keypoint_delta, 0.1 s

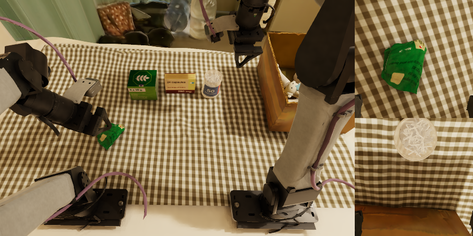R 165 360 448, -1 100 6, -5 -6 100, 89. L -227 436 262, 28 93 26, 91 -18 -36, 89. Camera 548, -1 85 53, 100 1 0

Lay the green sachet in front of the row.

R502488497489505510492491518 L491513481484515498492479542
